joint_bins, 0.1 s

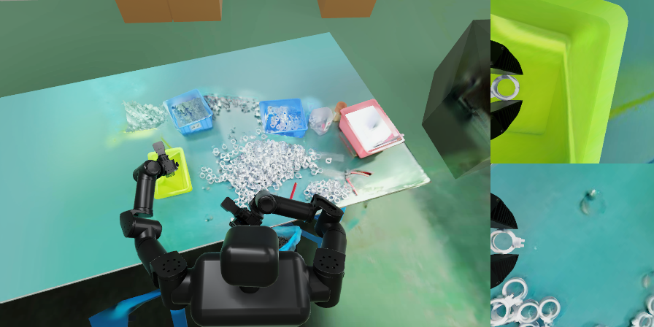R joints -56 -23 73 -110 -114 64 -64, 323 70 24, 24 33 -91, 81 -58 0, 29. L joints -56 39 -32 -56 96 62 55, 610 415 23, 37 17 -91, 40 -92 0, 29. Camera -86 0 1307, 49 1 -87, -1 -100 -2

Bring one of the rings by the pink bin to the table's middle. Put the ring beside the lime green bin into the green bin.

128 128 128 128 128 128 128 0 128 128 128 128 128 128 128 0
